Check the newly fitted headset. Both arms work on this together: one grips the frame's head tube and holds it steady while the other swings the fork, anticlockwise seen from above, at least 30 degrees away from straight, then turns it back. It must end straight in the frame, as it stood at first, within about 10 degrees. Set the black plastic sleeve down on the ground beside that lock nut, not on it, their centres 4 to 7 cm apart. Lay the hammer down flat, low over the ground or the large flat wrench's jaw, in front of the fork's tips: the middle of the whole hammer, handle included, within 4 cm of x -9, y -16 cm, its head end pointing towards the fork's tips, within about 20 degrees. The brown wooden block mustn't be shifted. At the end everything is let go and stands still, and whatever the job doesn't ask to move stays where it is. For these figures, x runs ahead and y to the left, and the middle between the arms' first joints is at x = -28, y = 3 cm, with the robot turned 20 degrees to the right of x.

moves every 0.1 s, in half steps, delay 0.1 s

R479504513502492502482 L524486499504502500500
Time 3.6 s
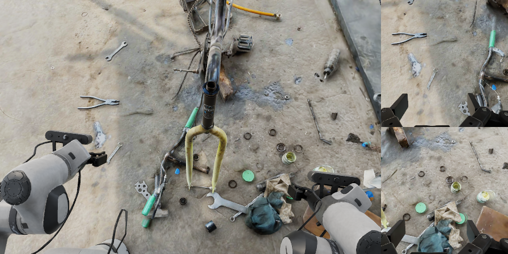C568 R597715285508587548599499486088e557671139 L417717315508588548599499486088e411671163

R459508525506484501482 L546470496508504499500
R436512538508474503485 L572454495512504497500
R423514546511468505500 L590442493515504494500
R417516548511466505500 L596434492517504492500
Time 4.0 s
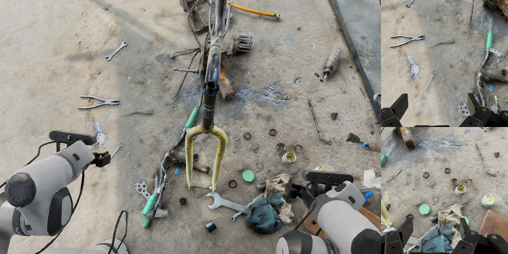C568 R592716288505586550600499492070e560671138 L422714314508587549599500484088e410672162

R442510535509474505500 L572448493513504492500
R442510535509474505500 L572448493513504492500
R440510538511472505500 L576448495515502492500
R431512543513468505500 L588442495515504492500
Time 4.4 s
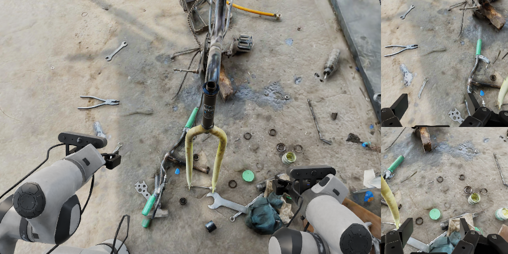C568 R582718293497584554600500505070e566669139 L432707313511583555598500481088e408675160

R444510533509476505500 L572452495513502494500
R442512535509474505500 L574450495513502492500
R438510540511472505500 L578448495513502492500
R431512545511468507500 L588442493515504490500
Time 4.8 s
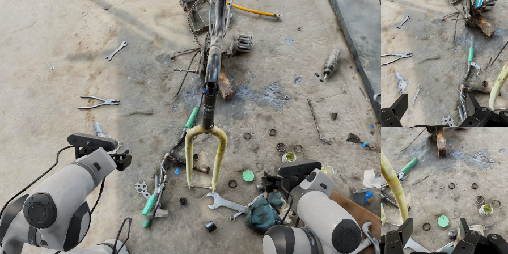C568 R573720298490582557599501517070e573666142 L442701313513579559598500479088e407676159

R446510535509476505500 L572452493511504493500
R444510535509476505500 L574450493511504493500
R440510539511474505500 L578448495513504492500
R431510543511470505500 L590440493515504490500
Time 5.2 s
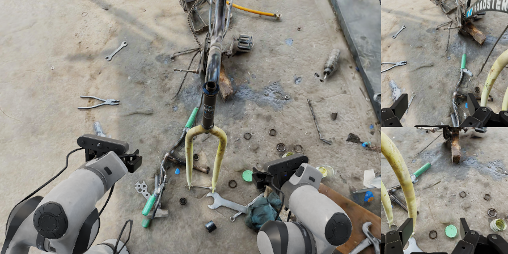C568 R565722303481579558596502528070e580663147 L452695312515576564597500477088e406676159

R446510535509476505500 L572454495511502493500
R444510537509474505500 L576454497509504493500
R441510541508472503500 L581452500511504491500
R431508547511468505500 L593444501513506490500
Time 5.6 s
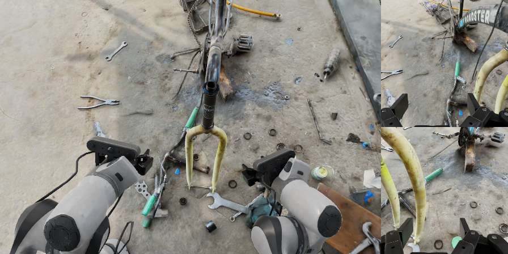C568 R556724308473576559592502540070e586659154 L461689311518571568597500475088e406676159

R446504539508476503500 L577458501509504491500
R445504543508476503500 L581458504509504493500
R443504545508474503500 L586456510509504491500
R434504550511470505500 L598450514511506491500
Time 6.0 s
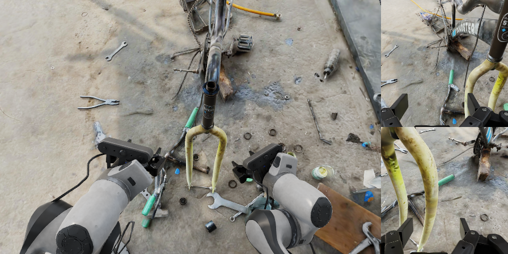C568 R547726312465574558586501551070e593656163 L470683311520566572596501472088e407674161

R449502542508478503500 L580462512507504491500
R470500534506486501500 L583464518509504493487
R491496523504494500500 L587462524509504491487
R500492516 L598458528513506490489
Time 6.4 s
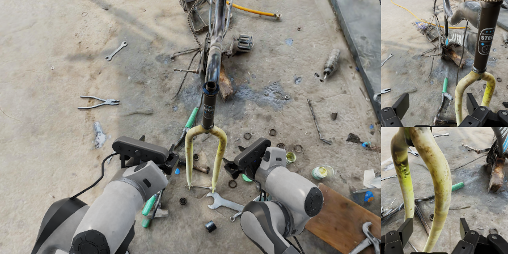C568 R539728317458572556580501560070e597653172 L481677312523562575595501470081e409671163

R501490512 L576466525509504493500
R501490510 L576468531509504493500
R501492508 L579468539509502493500
R498496504 L586464542511502491500
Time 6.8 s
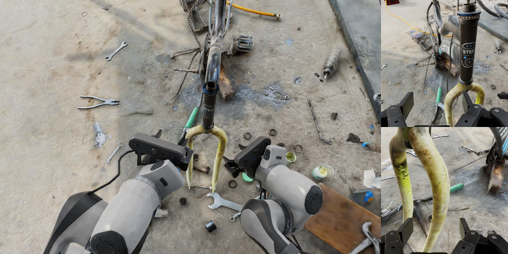C568 R540727318458571556580500560070e597653173 L492673315527557578594501467075e413666167

L573472535509502493500
L567474536507502493500
L558478533507502493500
L554478532507502493500
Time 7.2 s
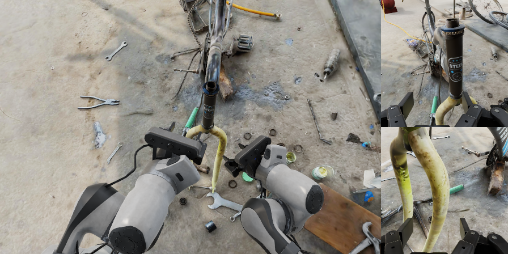C568 R539727318457571556580500561070e597653174 L501671319529552580594501465075e418662171

L548480528505500493500
L541482525505500493500
L535482522503500496500
L532482518503500496500
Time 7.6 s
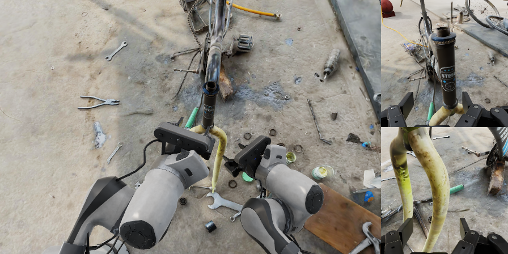C568 R539727318457571556580500561070e597652174 L506669323531550581593501464075e421660175

L530484516503500496500
L528484517505500495500
L528484517505500495500
L522486513
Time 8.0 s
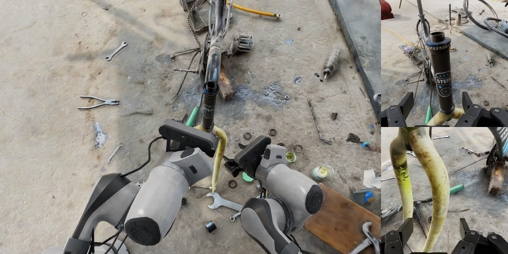C568 R539727318457571556580500561070e597652174 L509668324532549581593501463075e423658177

L518488512
L513488508
L511488507
L511488507
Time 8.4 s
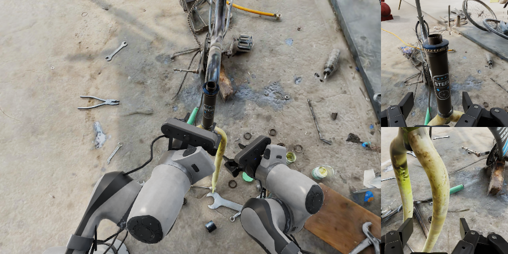C568 R539727318457571556580500561070e597652174 L510668325533548581593501462075e424658178

L511488505
L509492505
L505494505
L502498504
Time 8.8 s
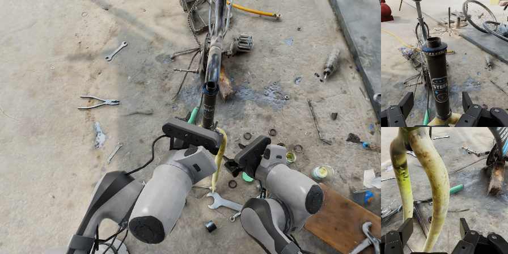C568 R539727318457571556580500561070e597652174 L512667325533547582593500463075e424657178

hold
hold
hold
hold
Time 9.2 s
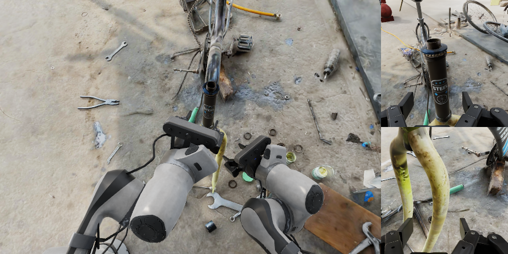C568 R539727318457571556580500561070e597652174 L512667326533547582593500463075e425657179

R492516513 L504510518
R481532526 L511522537
R470548538 L517532554
R467556542 L520538562
R474546537 L516528550
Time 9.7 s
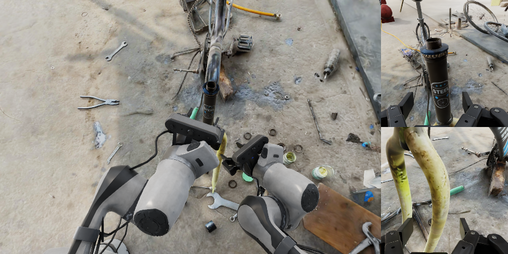C568 R537730321457570557580501560070e598651179 L513670330532546583593500463075e427655181

R478538537 L517522544
R484530534 L515516537
R484526530 L514514533
R489520524 L511510523
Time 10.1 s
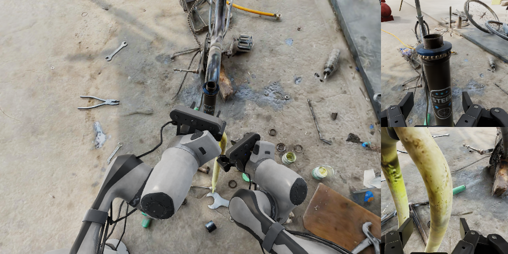C568 R534736325457571556580501560070e596648189 L515674337532547582593500463075e430652188

R489518522 L509508521
R490514519 L508506517
R490514519 L508506517
R490512517 L506508515
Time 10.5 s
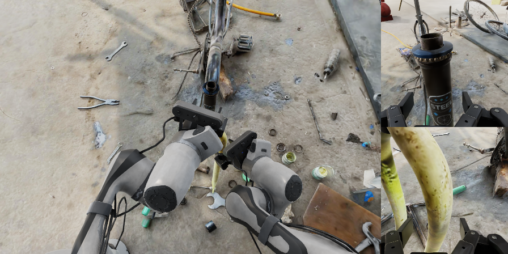C568 R532739327457571556580501560070e596648194 L516675340533547582593500463075e432651191

R492512515 L506506513
R495506511502496500460 L503504508500500500460
R497500508502496500460 L500500502500500500460
R500496504502496500460 L498496498500498500460
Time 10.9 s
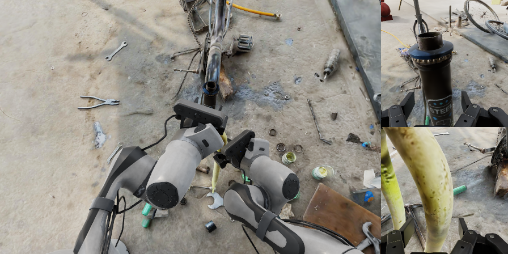C568 R531740328457571556580501560062e596647197 L517676342533547582593500463067e433651192

R500492502502498500460 L498496496500498500460
R498494500500498500460 L498496496500498502460
R502494500500498500465 L496498497500500502460
R506494503500500500469 L494498497500498502461
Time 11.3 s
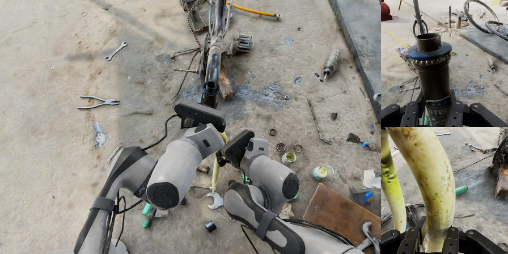C568 R531740328456571556579501561031e596647197 L517676342533547582593499463038e433651192

R506494503500500500469 L494498497500498502461
R506494503500500500469 L494498497500498502461
R506494503 L494498497
R506494503 L494498497
R506494503 L494498497
R506494503 L494498497
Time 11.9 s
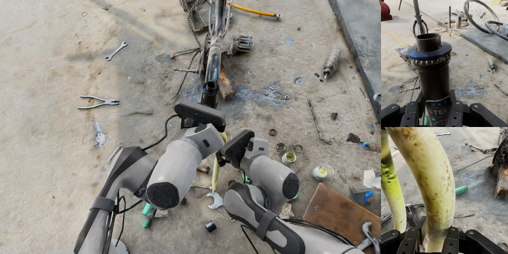C568 R531740328456571556579501561031e596647197 L517676342533547582593499463039e433651192

R506494503 L494498497
R506494503 L494498497
R504492503 L496488498
R504492503 L498482500
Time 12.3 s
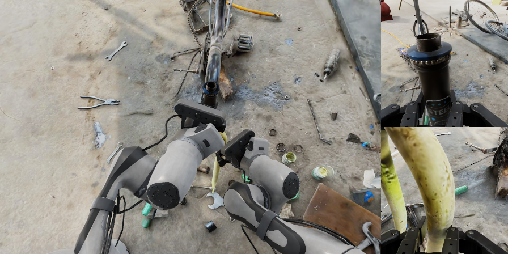C568 R531740328456571555579501561031e596647197 L517676342533547582593499463039e433651192

R502490504 L500476500
R502488504 L500470502
R502488504 L502464502
R502486504 L504458503
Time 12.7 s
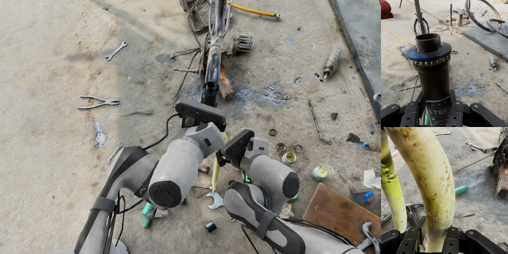C568 R531740328456571555579501561031e596647197 L517676342531548582593500464039e434651192

R500486504 L506452503
R500484504 L506450503
R500484504 L506450503506504499490
R500486504 L506450503506504497490
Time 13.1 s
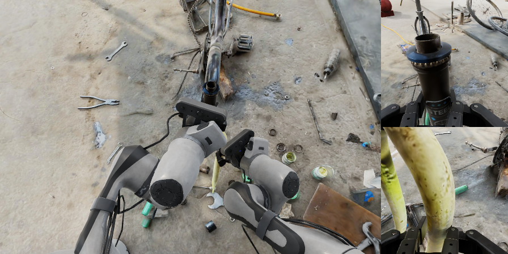C568 R531740328457571555579501561031e595647197 L517676342530550581594500465038e434651192

R500486504 L506450503508504497490
R500486504 L506450503508504497490
R500484504 L508450503508504497490
R500484504 L508450503508504497490
R500486504 L506450503508504497490
R500484504 L506450503508504497490
R500486504 L513428506508504497490
R500486504 L517404508508504497490
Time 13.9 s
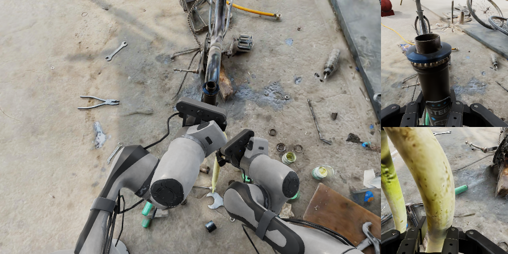C568 R531740328457571555579501561031e595647197 L517676341530550581594500465038e434651193

R500486504504498500490 L519388510508504497490
R500486504 L522374511512506497490
R500486504 L522374513515506494490
R501486506504496500490 L522374513517508494490
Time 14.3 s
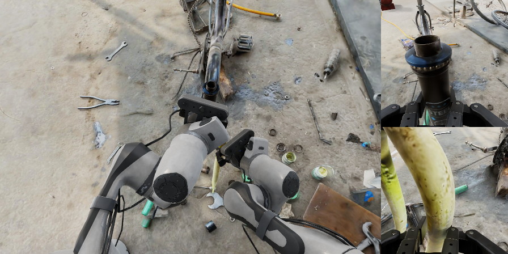C568 R531740328457571555579501561031e595647197 L517676341528555579594500467038e434650194

R501486508504490502490 L522376511521508491490
R499486512504482502490 L520376512521508491490
R498488518504470503490 L520376512521508491490
R499488524505462505490 L520376512521508491490
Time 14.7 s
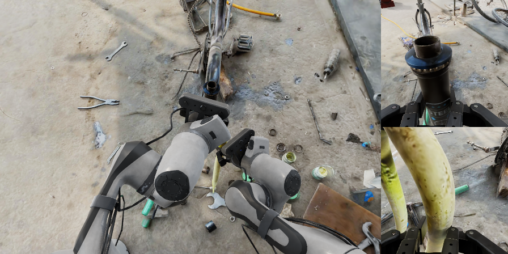C568 R531740328455572553577502563031e597648198 L517676341527556578594500467038e434650194

R495490529507456507490 L520376512523508491490
R493492529507454509490 L518378512523508493490
R490492531507454509490 L515378510523508493490
R488492532507454509490 L516378512523508493490
